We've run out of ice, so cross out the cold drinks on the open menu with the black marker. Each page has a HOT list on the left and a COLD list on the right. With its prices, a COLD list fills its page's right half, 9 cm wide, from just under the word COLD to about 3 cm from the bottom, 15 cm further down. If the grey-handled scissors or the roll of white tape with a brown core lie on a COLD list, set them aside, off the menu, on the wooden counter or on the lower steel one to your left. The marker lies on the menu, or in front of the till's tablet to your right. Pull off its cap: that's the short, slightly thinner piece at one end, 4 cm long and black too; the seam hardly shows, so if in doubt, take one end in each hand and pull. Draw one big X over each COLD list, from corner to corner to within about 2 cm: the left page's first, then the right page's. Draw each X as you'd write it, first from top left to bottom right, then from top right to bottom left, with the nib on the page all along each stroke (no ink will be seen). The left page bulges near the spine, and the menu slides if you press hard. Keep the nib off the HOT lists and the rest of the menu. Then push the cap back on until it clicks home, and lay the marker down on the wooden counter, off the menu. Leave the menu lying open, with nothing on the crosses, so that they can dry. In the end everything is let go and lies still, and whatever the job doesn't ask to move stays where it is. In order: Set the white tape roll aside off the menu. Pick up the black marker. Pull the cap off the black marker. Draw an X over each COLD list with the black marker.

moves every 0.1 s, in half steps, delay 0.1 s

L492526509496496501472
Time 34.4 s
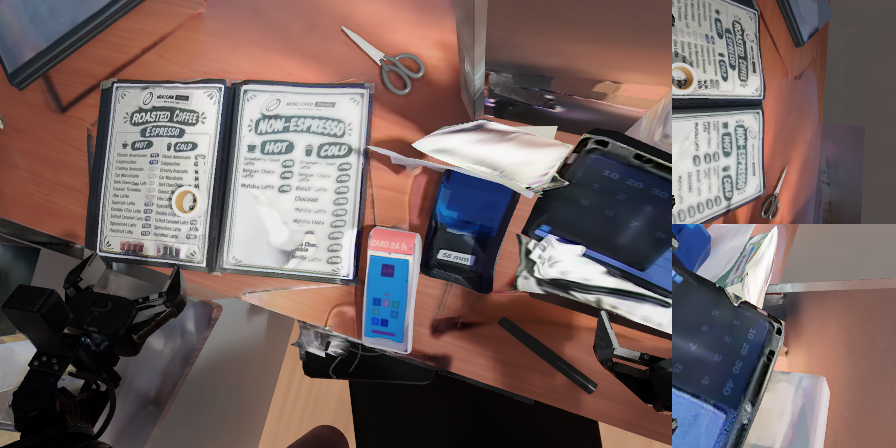C576 R545663252474528592596496528107e575620121 L401664257511558581599501487107e418655144

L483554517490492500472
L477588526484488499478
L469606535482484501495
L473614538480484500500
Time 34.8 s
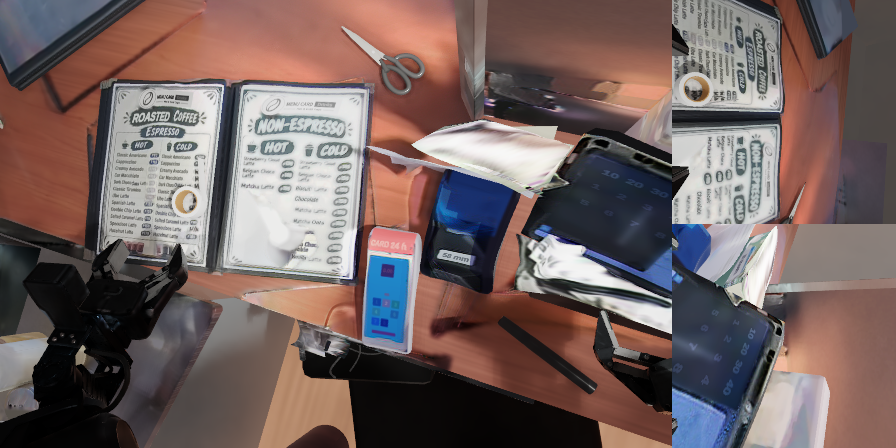C576 R545663252474528592596496528107e575620121 L397674260505564577600501493079e418656146

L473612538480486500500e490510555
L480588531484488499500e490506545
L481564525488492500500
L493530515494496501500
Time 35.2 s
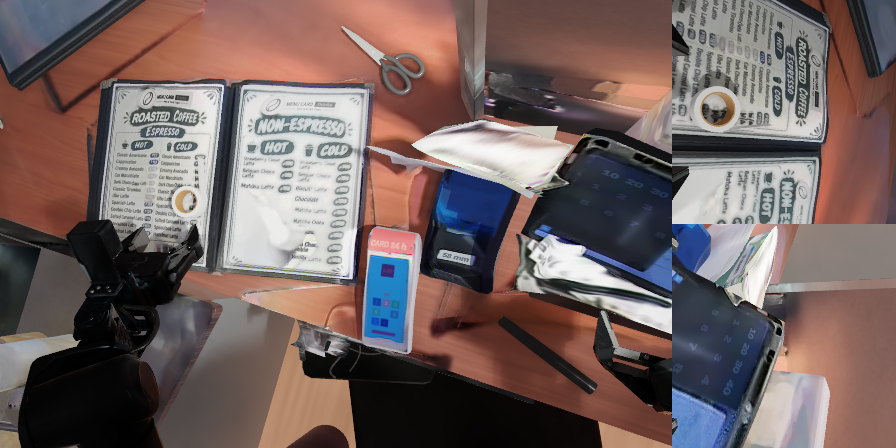C576 R545663252474528592596496528107e575620121 L391697266496574567600501505079e417658156

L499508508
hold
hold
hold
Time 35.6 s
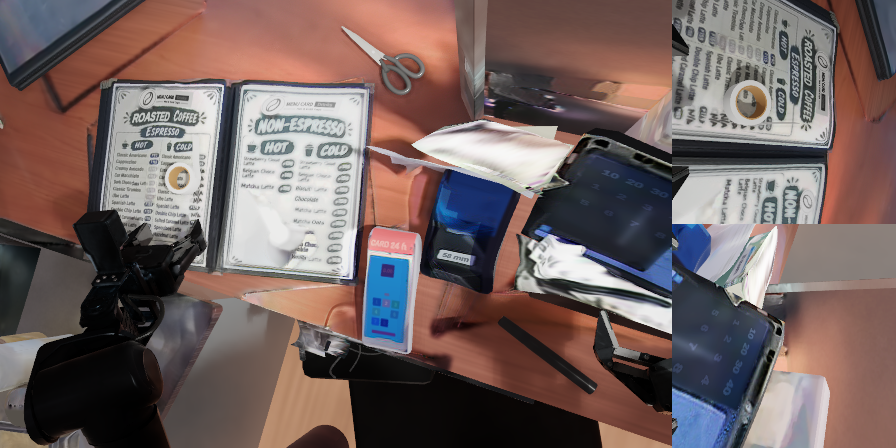C576 R545663252474528592596496528107e575620121 L390700268495576565600502506079e416658159

hold
L492506523497504495500
L484510544493510493500
L475516571490512490500
L473524585488514490500
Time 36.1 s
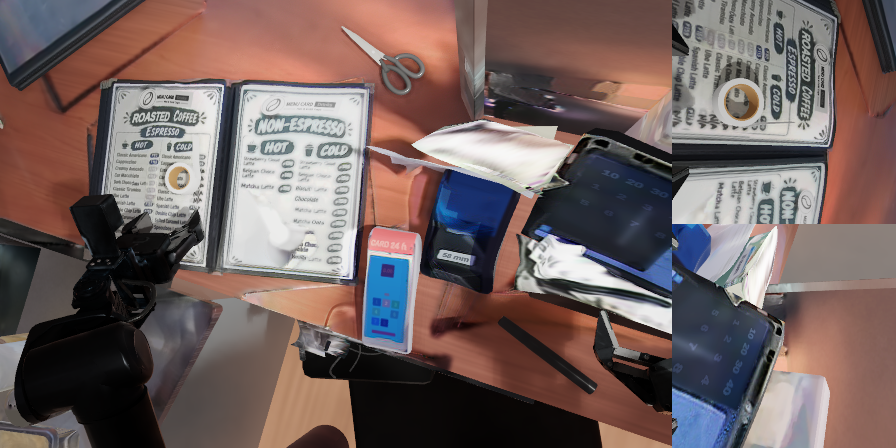C576 R545663252474528592596496528107e575620121 L389702273501578562600498501079e412657165

L484530570493508495500
L493534550
L505536527
L505526519
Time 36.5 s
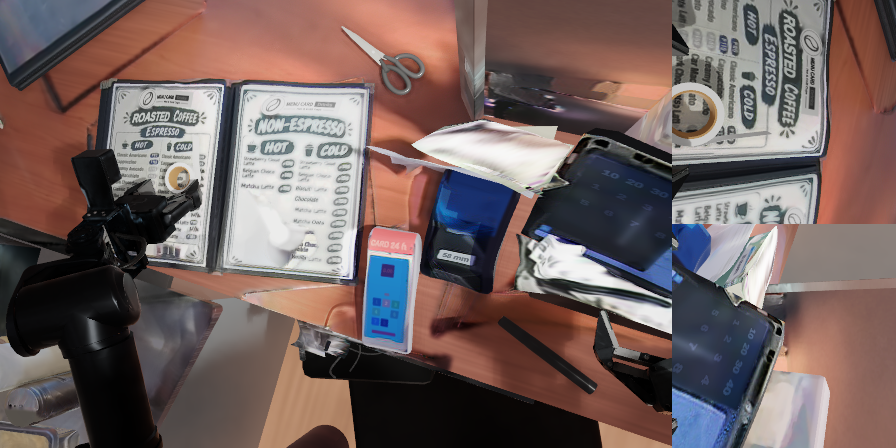C576 R545663252474528592596496528107e575620121 L386709285507581559600494497079e406654179

L502512511
L501504504
hold
hold
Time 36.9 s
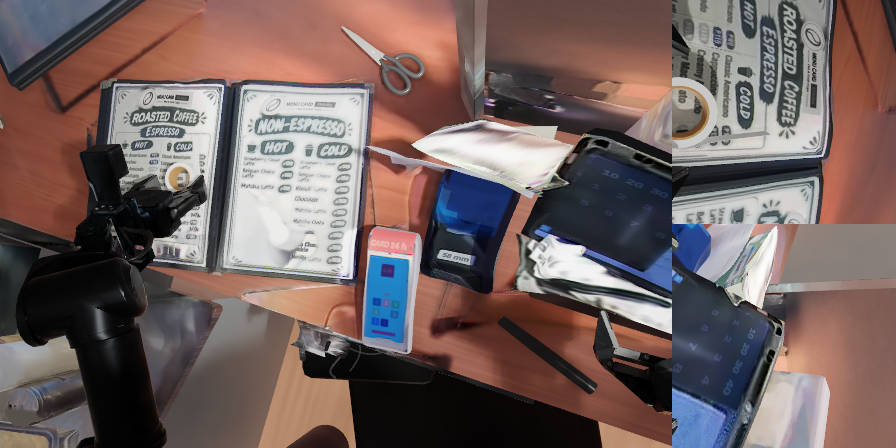C576 R545663252474528592596496528107e575620121 L387711287507581559600494497079e407654181

L500500502500500498460
L500500502500500498460
L500498500500500500469
L500498500500500500487
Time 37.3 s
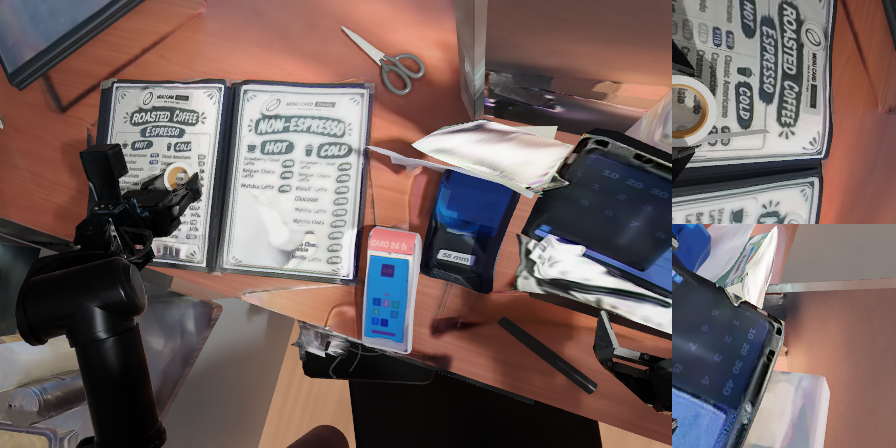C576 R545663252474528592596496528107e575620121 L387711287507581559600494497051e407654181

L500500500500500500487
L500500500500500500487
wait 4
L492472499
L482444497
L443432500502488502490
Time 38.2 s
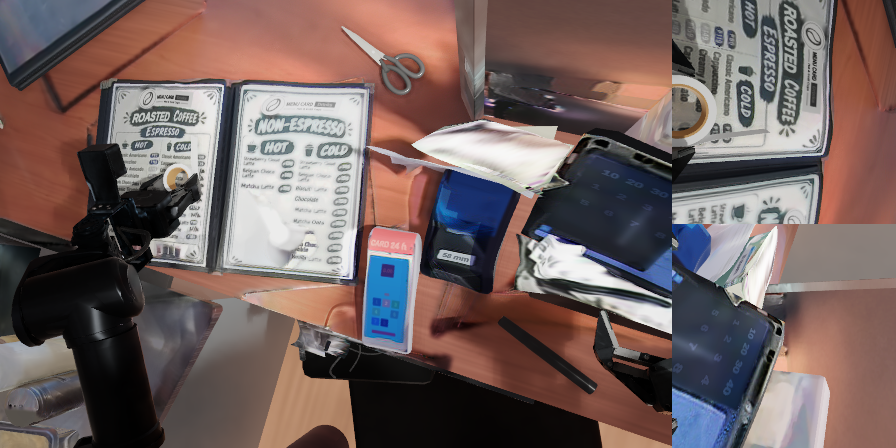C576 R545663252474528592596496528107e575620121 L386708286508581558600493497051e406654182

L413438501502474502490
L387462496499460504490
L373482496499452504490
L373496494500450502490
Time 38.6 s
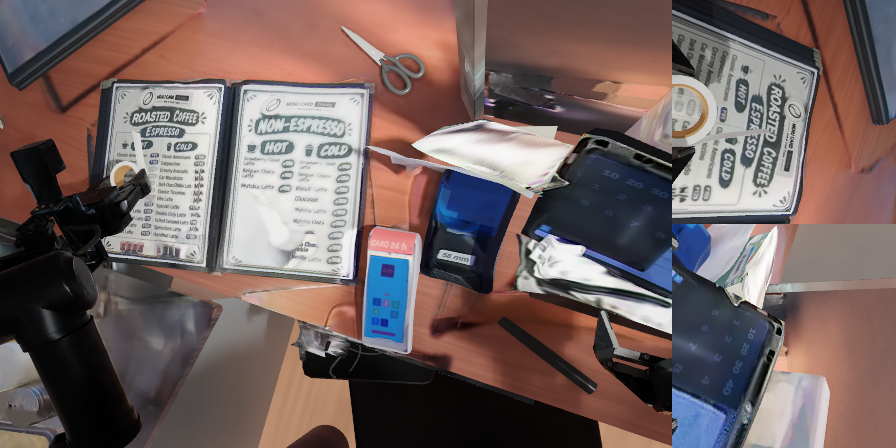C576 R545663252474528592596496528107e575620121 L367699285493581558598496518051e404651186

L373496494500448500490
L375496494500448500490
L374496498500450500490
L391516499500458500490
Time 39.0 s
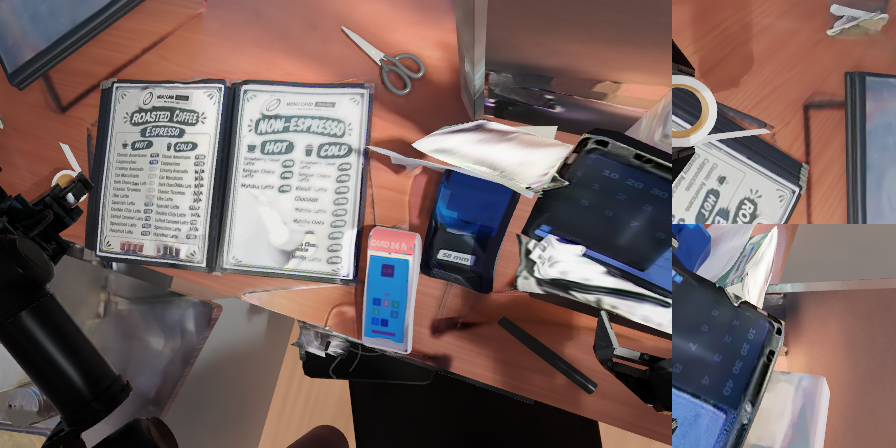C576 R545663252474528592596496528107e575620121 L341699283471582549585499552051e405648197

L405534499500464500490
L440562497500480498490
L465572500500494498490
L487566496
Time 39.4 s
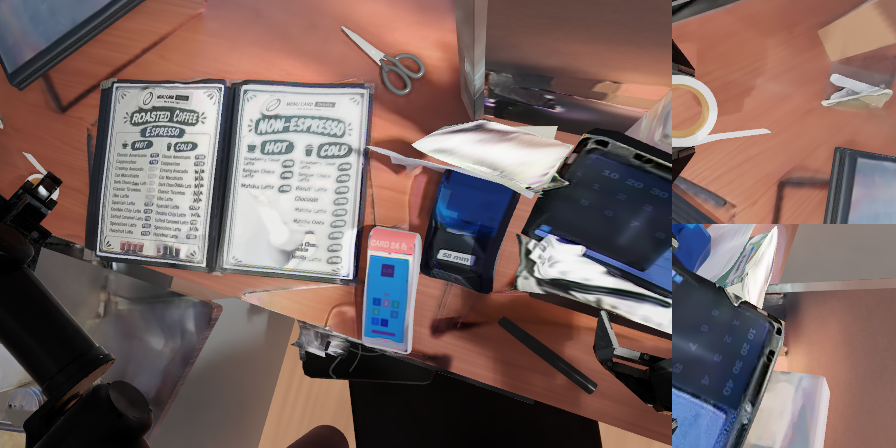C576 R545663252474528592596496528107e575620121 L324708283461582543573500568051e401640206

L494548499
L498520502
L498504500
hold
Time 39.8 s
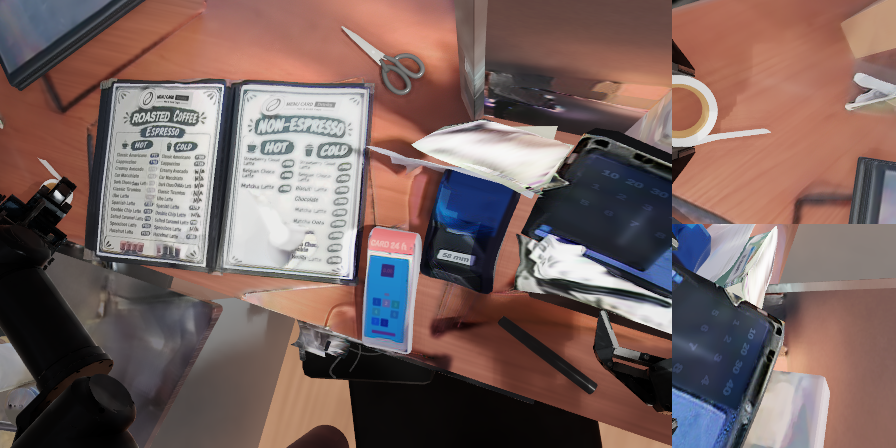C576 R545663252474528592596496528107e575620121 L323716283462582542573499568051e399637208

hold
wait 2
L498498500500500500528
L498500500500500500528
L500500500500500500522
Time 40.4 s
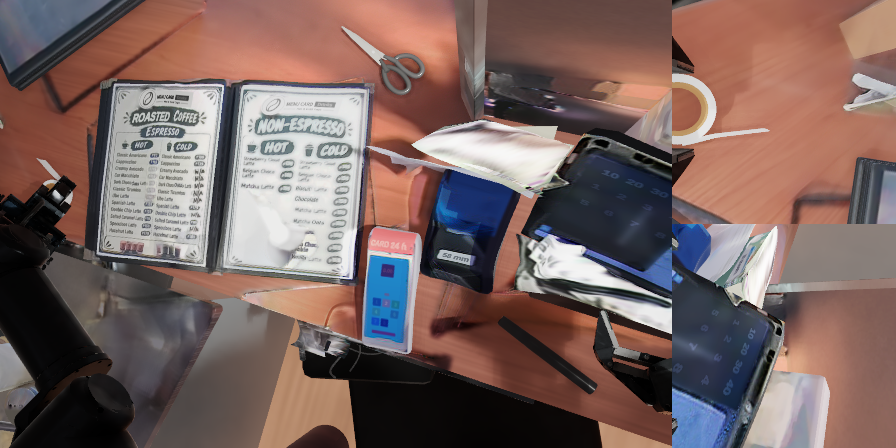C576 R545663252474528592596496528107e575620121 L323716283462582542573500568064e398636209

L500500500500500500506
hold
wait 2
L508470491
L515438484
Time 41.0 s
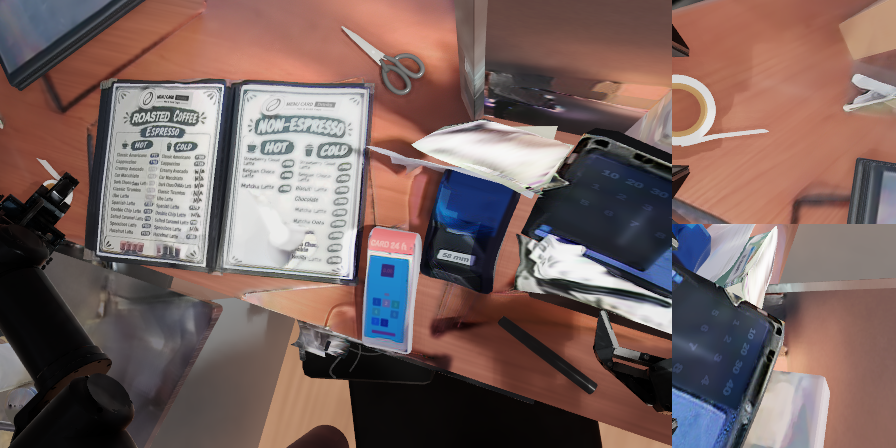C576 R545663252474528592596496528107e576619122 L323715282462582542573500568078e399638207

Re546492514 L550424482499516506500
Re561488521 L587428479495534507500
R510492488 L619458480488550512500
R532482479 L631482484487560516500
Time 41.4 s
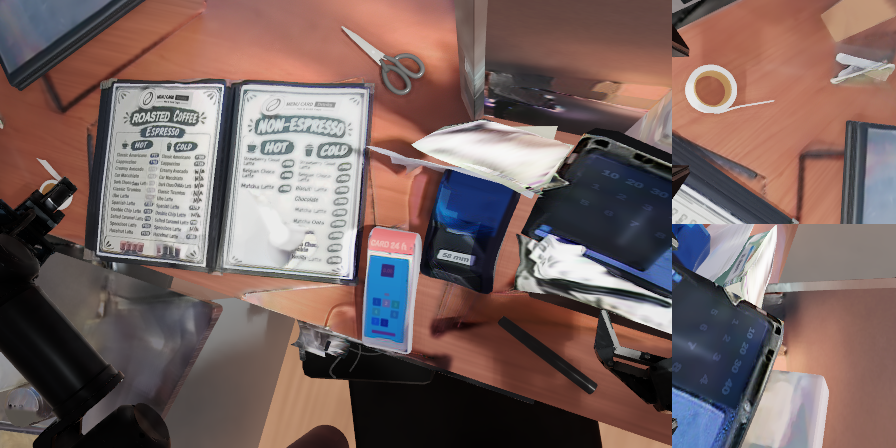C576 R545663252473528592596496529107e582617123 L335700279466582545583503556078e403647197

R552472471e550424495 L639496482487564518500
R561468466e556408496 L638496478489564518500
R559470464 L642496480491564519500
R561470464 L640494480493562519500
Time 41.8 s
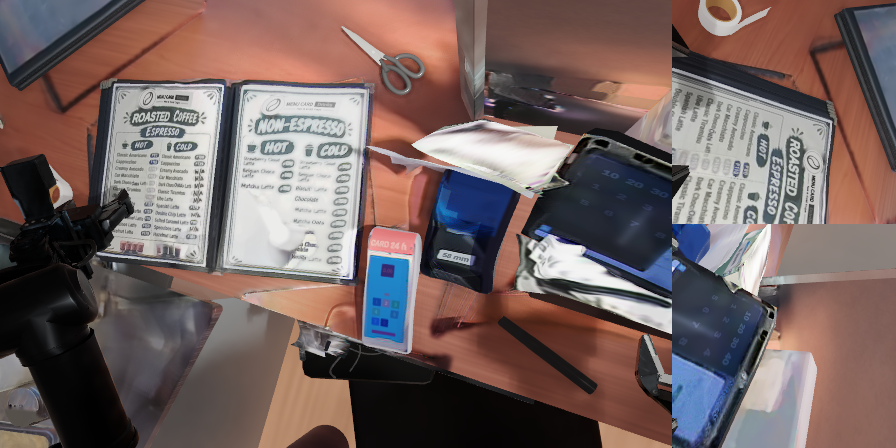C576 R554657246473527592596497529107e587604121 L363697277478582552597517514078e402651179

R563468464e526406501 L641494482494564521500
R565470465e529404507 L641494482498564522500
R552480471 L642496478500562520500
R540486479 L643496474500560520500
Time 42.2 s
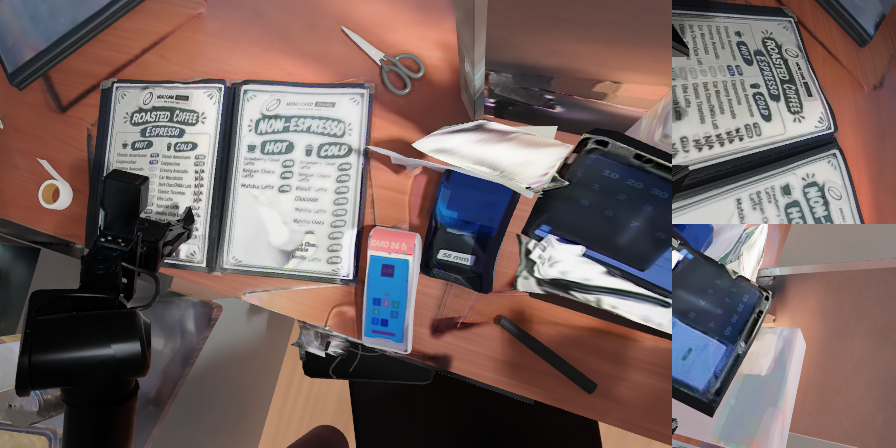C576 R565650239473527592596496529107e589588119 L390694275490581558590532471078e395648167

R524492492 L641496470500560520500
R512498502e535478522 L641496470501560518500
R505498507e540484525 L640500466497558516500
R501502504 L640498464495556515500
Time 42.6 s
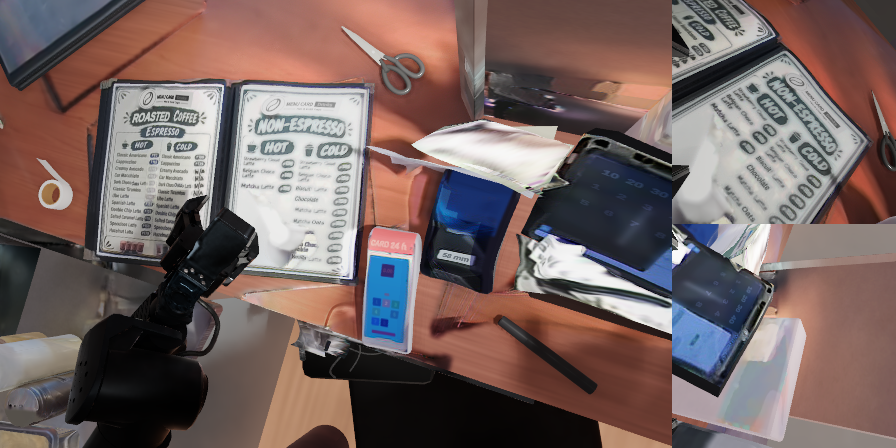C576 R569648237473528592596495529107e590582120 L418693269503580560566544439078e388642165

R503500505 L639496461496556513500
R503500507 L635498459494556513500
R501500504 L632500456492554513500
Re520492514 L632500452492552511500
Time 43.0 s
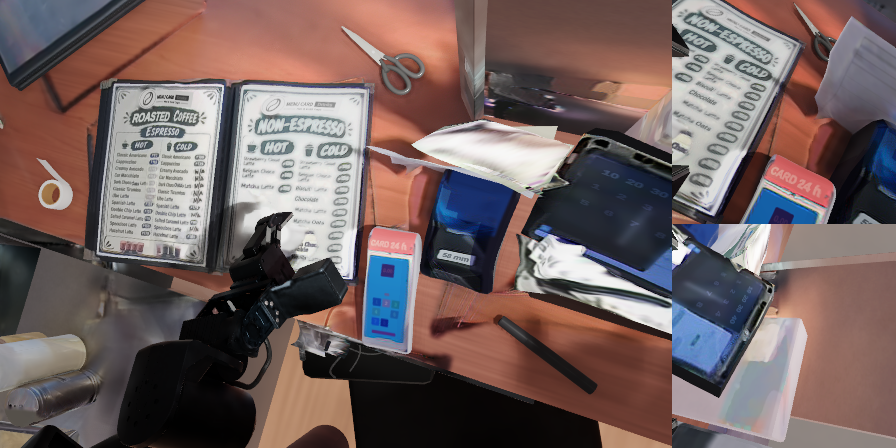C576 R569648237474528592596496529107e592581121 L446693261517584552533545417078e385638176

Re518492513 L633500450490550508500
L634502444486548510500
L628504443484546509500
L626506443484546507500e569516583
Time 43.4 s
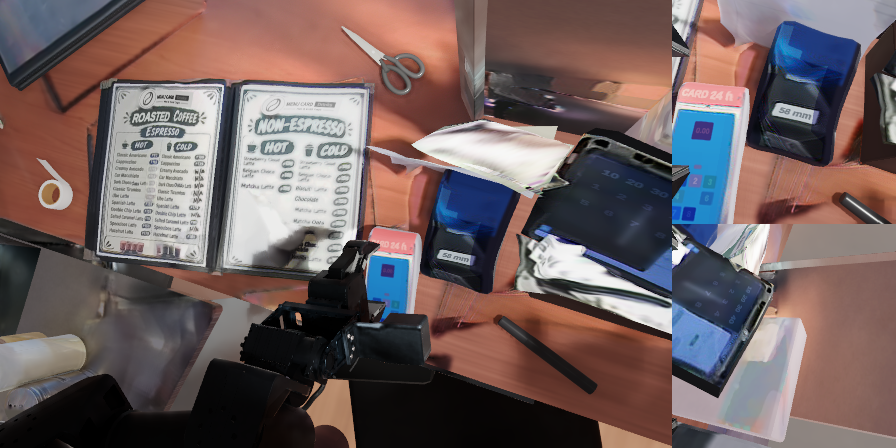C576 R569648237474528592596496528107e594580123 L472694249527589536499537407078e391639193

L622508442484544507500e578518575
L625510437484544507500
L625508439484546507500
L624508441484546509500
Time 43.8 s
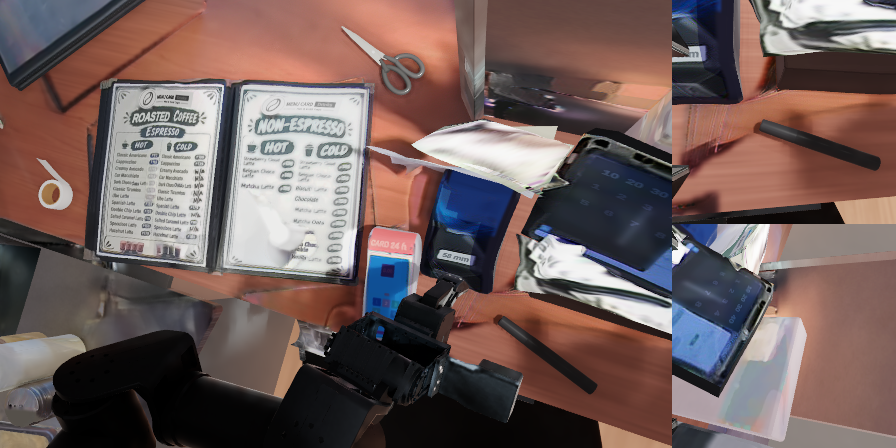C576 R569648237474528592596496528107e594580123 L497696236530594515468525409078e407642209

L620516444484542509500
L617526445486538508500e609514525
L575546468493522505500e570522494
Re509496508 L539562485496506501500
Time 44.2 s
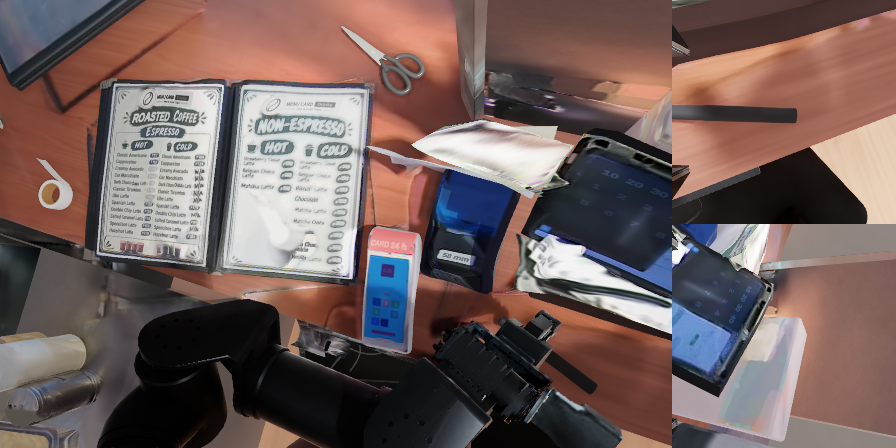C576 R569648237474528592596496528107e595580123 L518699226527596498444514419078e426643218

Re509496508 L511544494
L505514493
L505500497
L502500498
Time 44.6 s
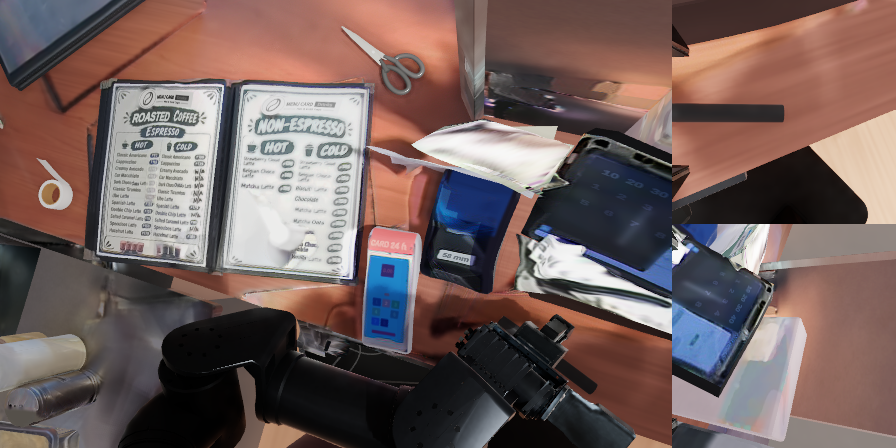C576 R569648237474528592596496528107e596579124 L523707224526597495441512420078e431646215

hold
L502504498500502498460
L502508498500502498460
L500512498500500500467
L498510500500498502486
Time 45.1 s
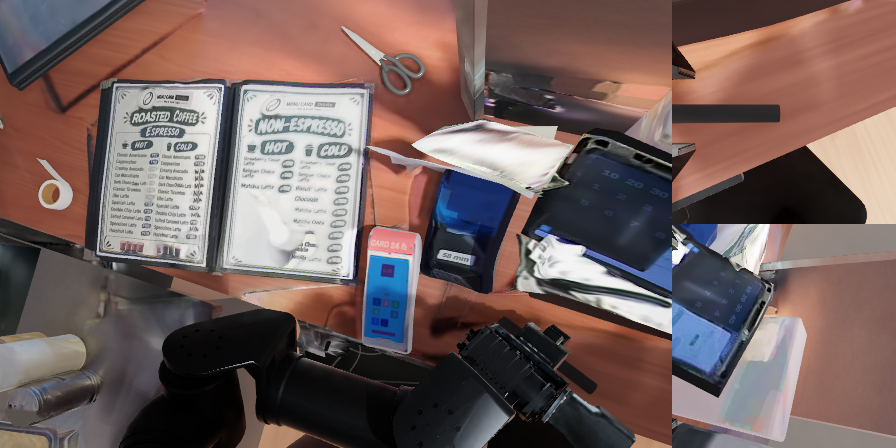C576 R569648237474528592596496528107e596579124 L524708224527596496441513421044e431647215

L500508498
L503510496
L503512496
L501510496
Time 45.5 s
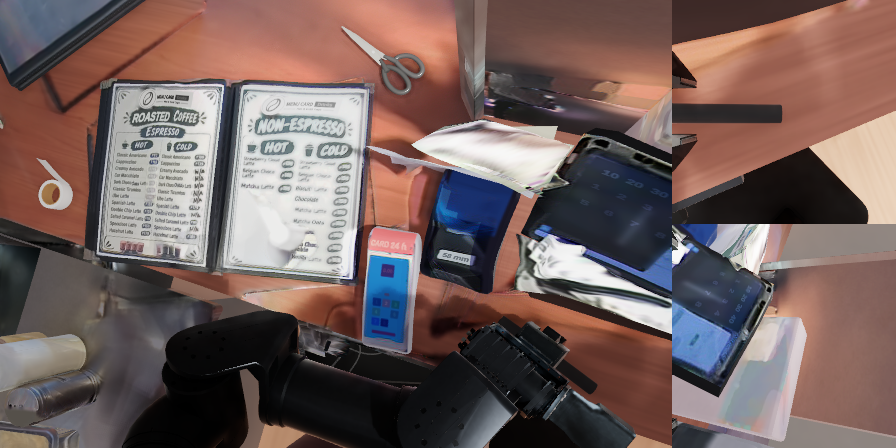C576 R569648237474528592596496528107e596579124 L524710224526596496441512420035e431647214

L501510496e498510486
L503512496e499512484
L503512496
L500508500
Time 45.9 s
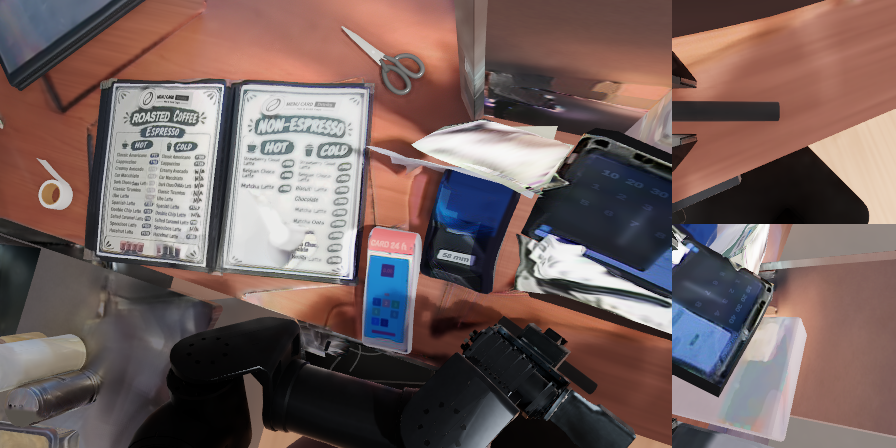C576 R569648237474528592596496528107e596579124 L524712223526596495441512420035e432649212

L502508500
L504510501
L504510499
L502506498
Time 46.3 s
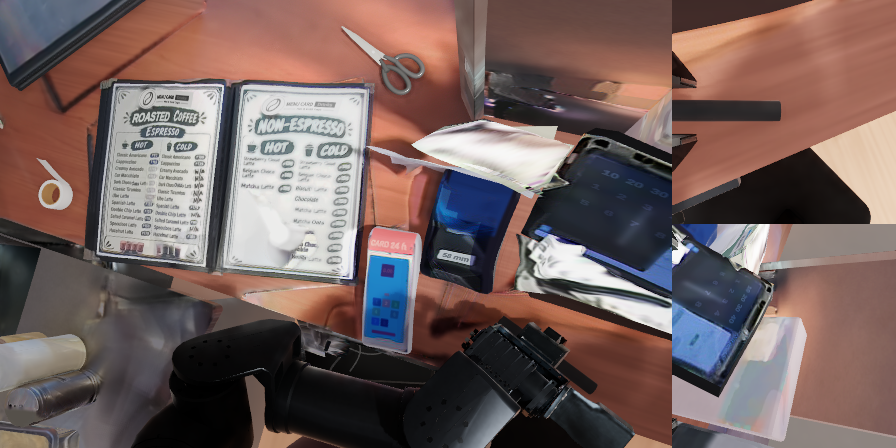C576 R569648237474528592596496528107e596579124 L524714223526597496441512420035e432649211

L502508498
L504510499
L504510499
L502506498e500508486
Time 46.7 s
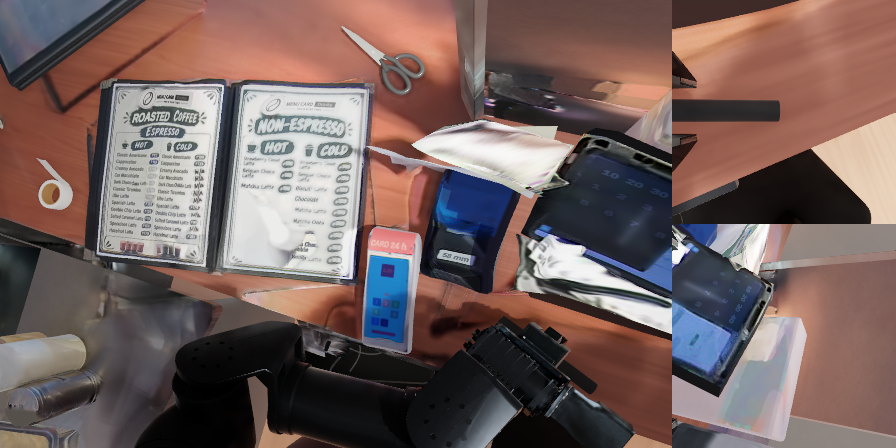C576 R569648237474528592596496528107e596579124 L525715223526597496441512420035e433650210

L502506498e500510486
L503510496
L500510500
L502508500
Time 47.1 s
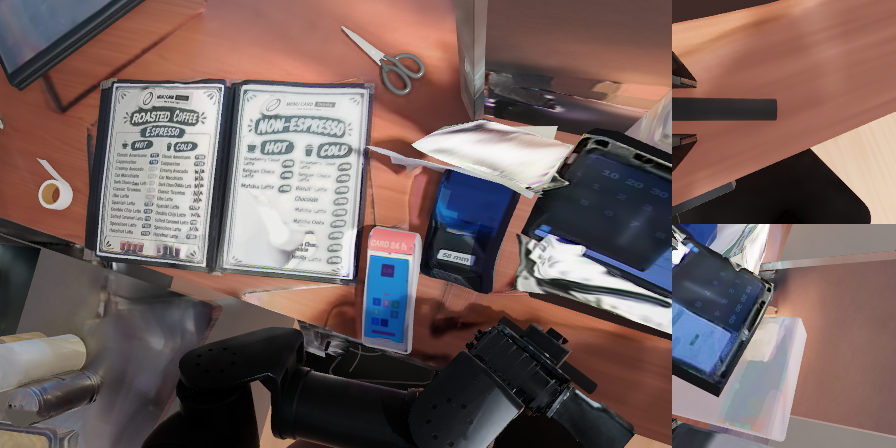C576 R569648237474528592596496528107e596579124 L525717223526597495441512420035e433651209

L504508501
L504508499
L500500500
L500500500
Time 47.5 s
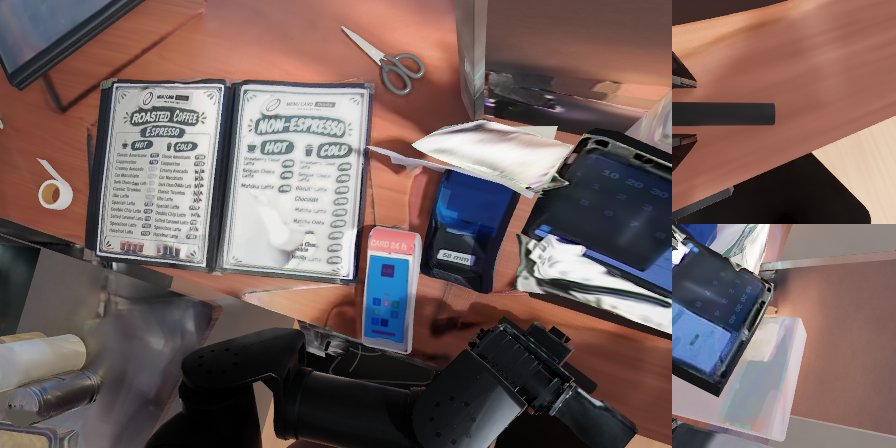C576 R569648237474528592596496528107e596579124 L526717223526596496441513420035e434651208

hold
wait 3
L498500500500500500466
L500500500500500500466
L500502502500500500477
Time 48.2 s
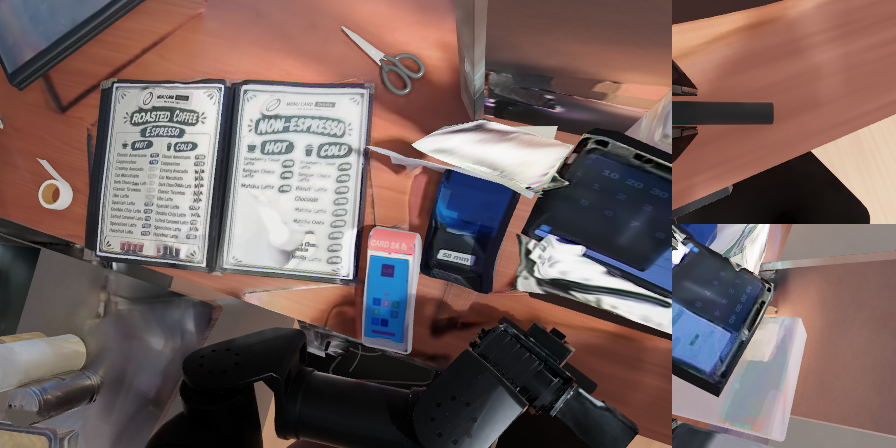C576 R569648237474528592596496528107e596579124 L526717223526596495441512420021e434651209

L498502502500500500483
L500502502500500500483
L500500500502500500483
hold
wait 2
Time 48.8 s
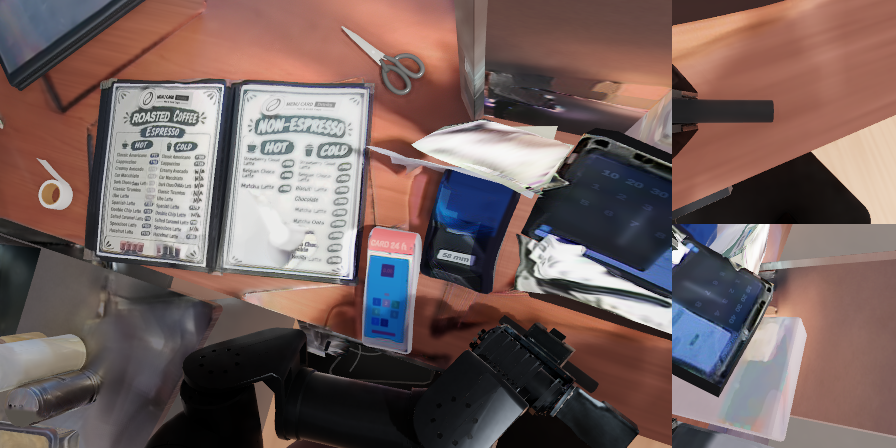C576 R569648237474528592596496528107e596579124 L526717223526596496441513420018e434651209

hold
R492504501500498502460 L498470500
R482508499501496504460 L498438500
R466518498503492507460 L491402503499488484490
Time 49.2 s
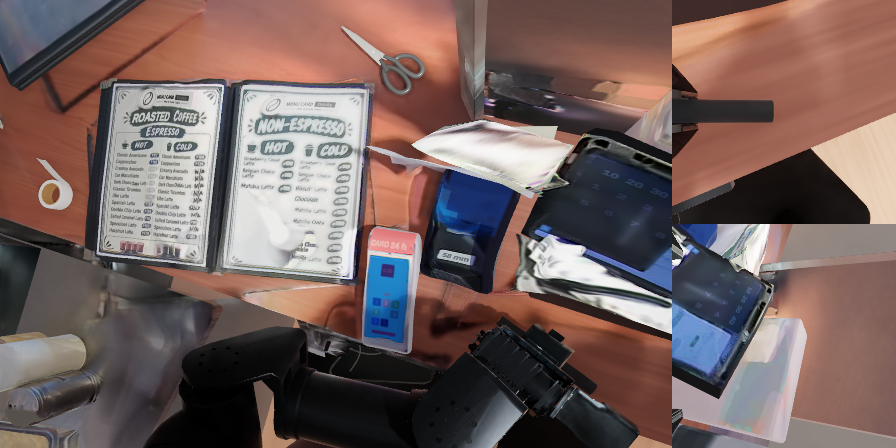C576 R568649237473528592596497529089e596580124 L526714223525597495441511420018e433651209

R456524496502490511465 L477386504495476469490
R441530498503488515478 L461388503491464458490
R430534496505486517488 L455392500490458452490
R423536497505484517500 L450398495488456451490
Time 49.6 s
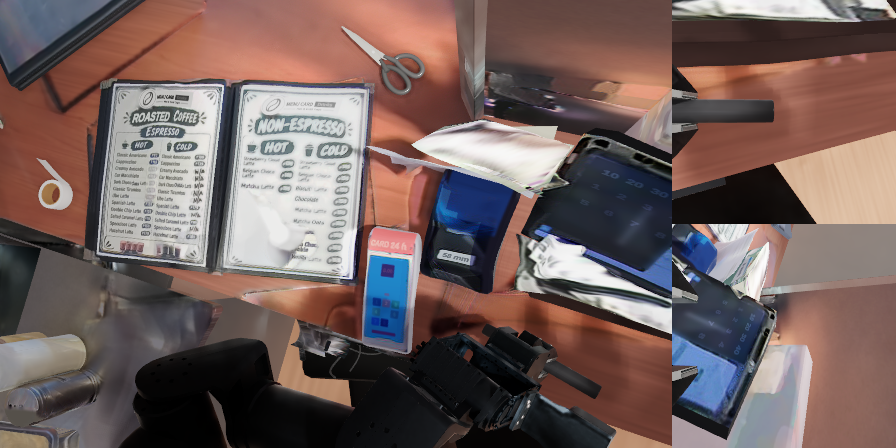C576 R561653236466525591594502535048e598587125 L522695224543590498457519412018e422651205

R423538497505484517500 L450398497488454451490
R423538499505484519500 L448408509489454449490
R423538499505484519500 L446420519489456449490
R423536499505484517500 L441440536488454453490
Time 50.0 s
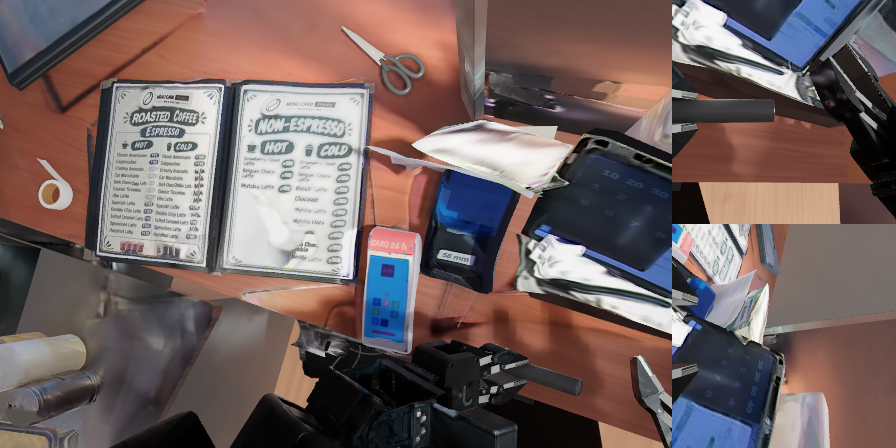C576 R544663234452517586588513546045e599603128 L511673225574566512498520402018e407654176

R423536499505484517500 L441452548488452453490
R423536499507484517500 L438472566488452453490
R423536499507484517500 L437486580486452453490
R423536499505484517500 L435504594486452455490
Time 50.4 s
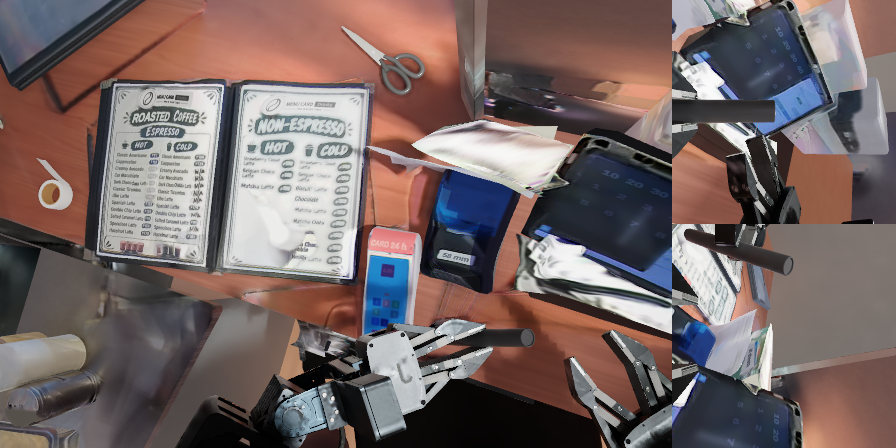C576 R529670233441507580579522557045e596618132 L501663236586539533533507406018e409653150

R423536501505484517500 L436508600488452455490
R423532509505486517500 L438510601488452455490
R422528517505488515500 L440508601490454454490
R426512538504494511500 L454506579492464464490
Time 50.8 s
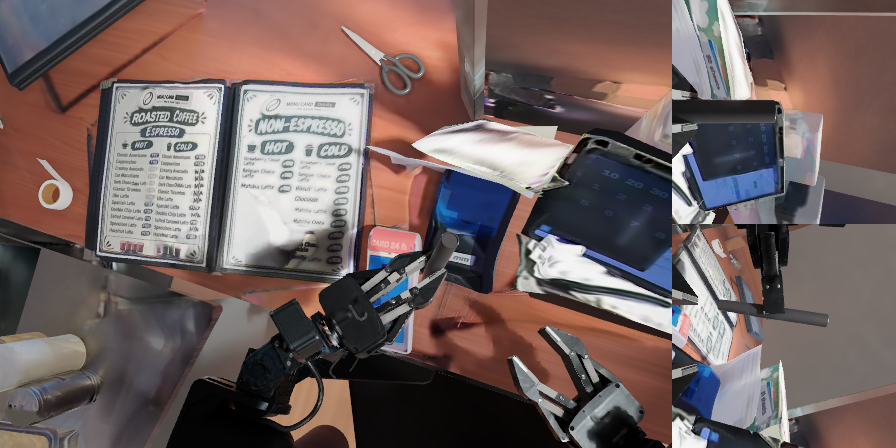C576 R514678232432498573570528566045e589632137 L490663256580514558560483422018e424656141

R430502553503496507500 L463506559494474475490e509508518
R434492562 L480498531498488487490e469502517
R438490564 L495504507
R447488558
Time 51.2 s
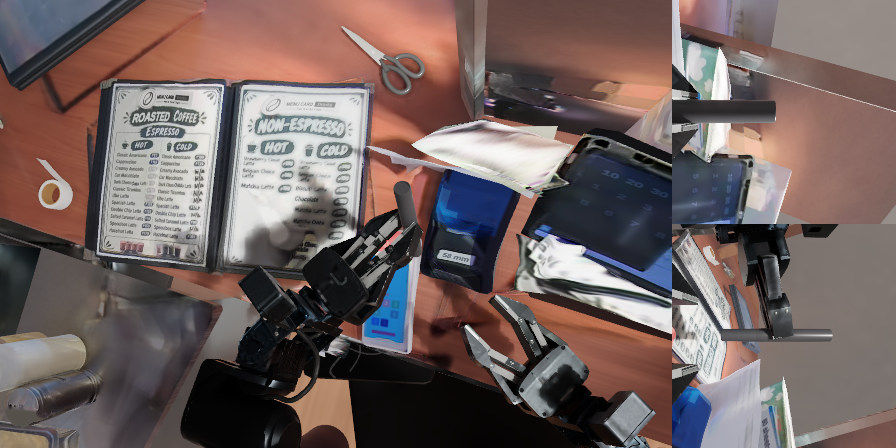C576 R500680242430496571567530568045e581642143 L484665266572505570568470433018e428657143

R453486551 L502496500e468496507
R465490537e497524538 Le460494509
R473492528e508518536
R484498511
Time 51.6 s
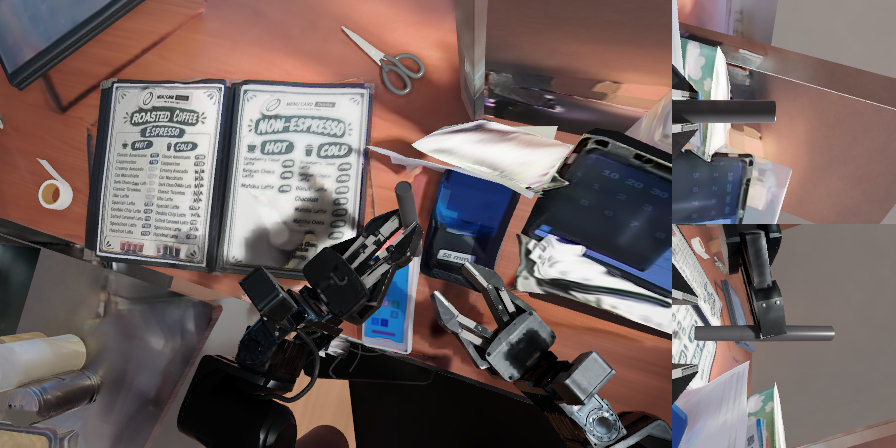C576 R492678251431495572567530567045e577648149 L484664266572505569567470432018e424657144

R493498505
hold
hold
hold
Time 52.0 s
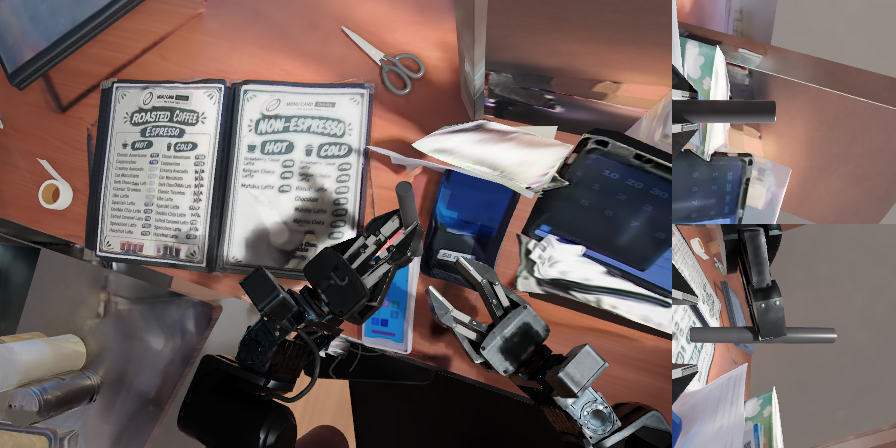C576 R491678252430494571567530568045e577649152 L484664266572505569567470432018e424657144

hold
hold
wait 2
R485498514
R473494528
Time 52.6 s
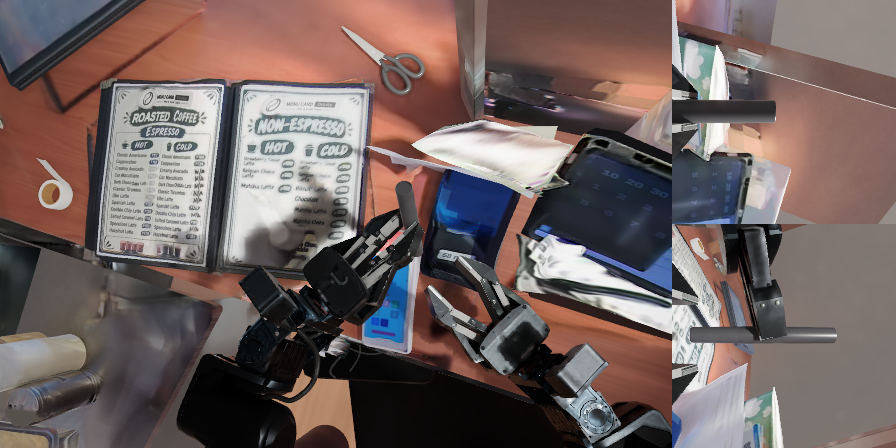C576 R491678252430495571567530568045e577650152 L484664266572505569567470432018e423657145

R467488537
R467488537e493520539
R472492534e499518542
R473494528
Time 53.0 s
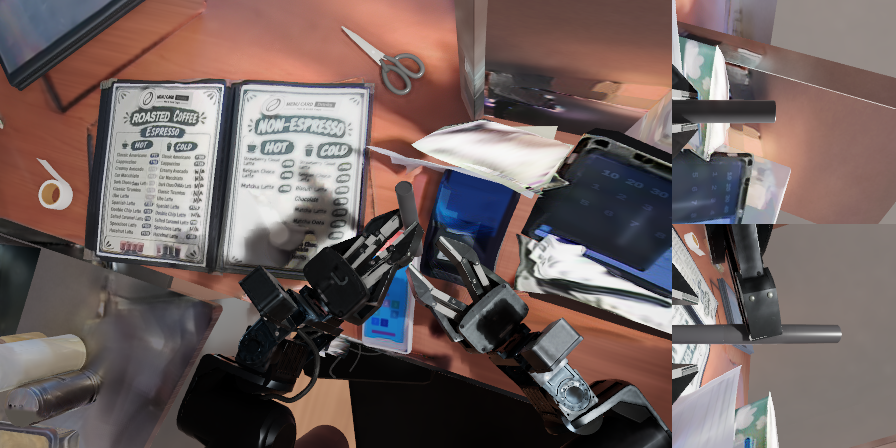C576 R485677258430495572567531568045e574653157 L484664266572505569567470432018e423657145

R485496516
R495496507
hold
hold
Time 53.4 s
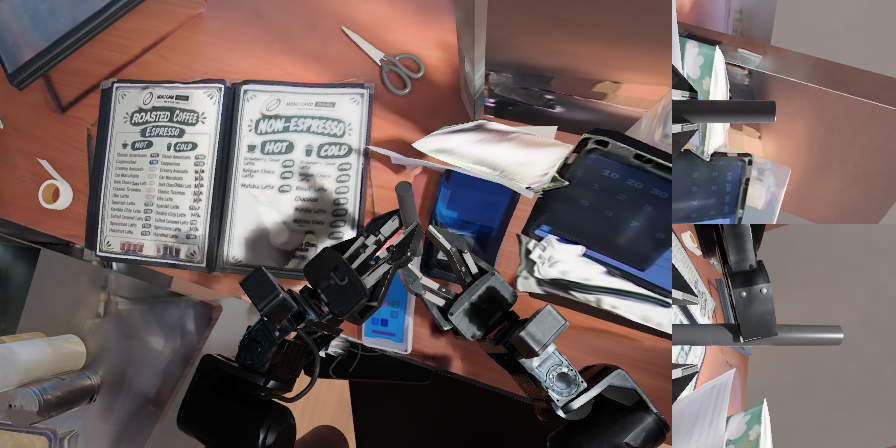C576 R482677261430494571567530568045e574655161 L484664266572505569567470432018e423657145

R500500500498502500460
R500500500498502500460
R498498500500500500467
R500500500500500500483
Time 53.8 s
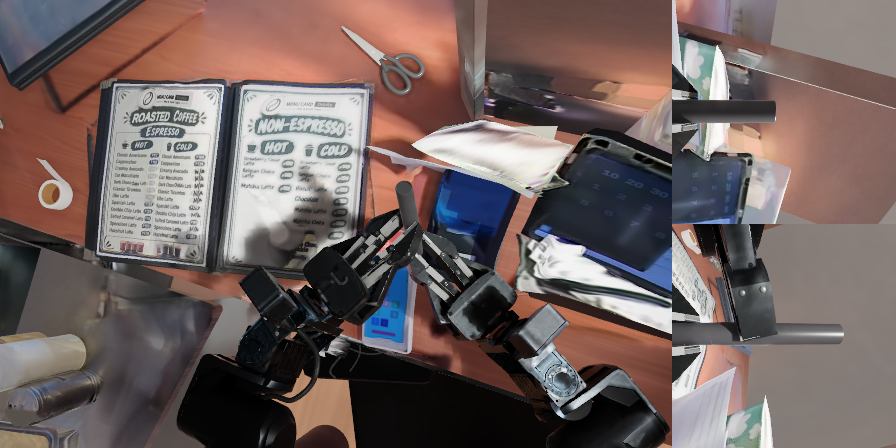C576 R482677261430495572567530568017e574655161 L484664266572505569567470432018e423657145

R500500500500500500483
R500500500500500500483
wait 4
L500500500500500500515
L500500500500500500515
L500500500500500500513
hold
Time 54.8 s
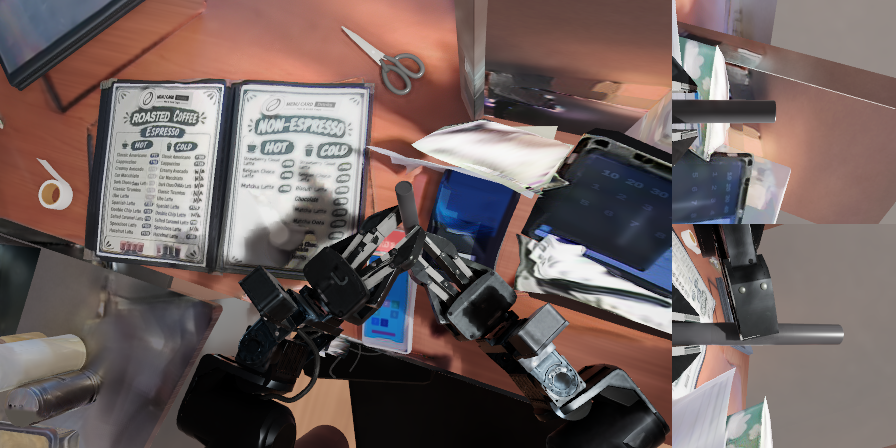C576 R482677261430495571567530568017e573655161 L484664266572505569567470432029e423657145

hold
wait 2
L502502502490504508500
L502504502483508517500
L501494504477512528500
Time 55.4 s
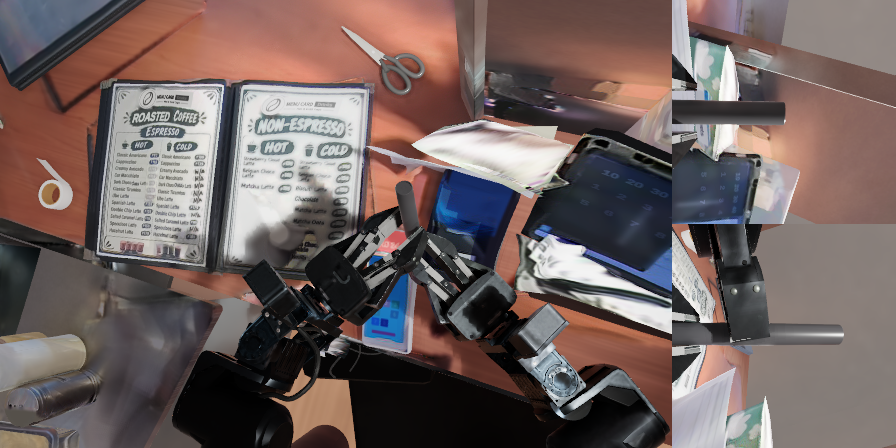C576 R482677261430495571567530568017e573655161 L485666265573512567567468433031e421657147

L503496507469514535500
L500484510479512529500
L500482514486510522500e485504587
L500490510494506511500e489500549
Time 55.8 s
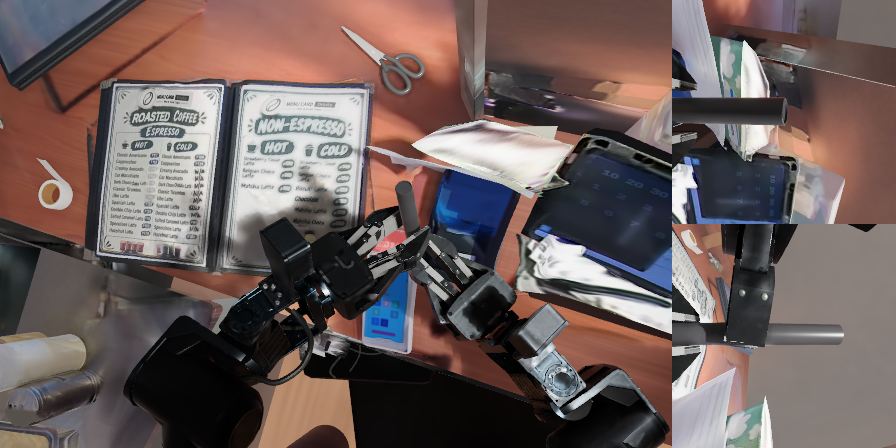C576 R482677261430495571567530568017e573655161 L485667265573538556568469433031e417659160

L499488508
hold
hold
L500500500500500500469
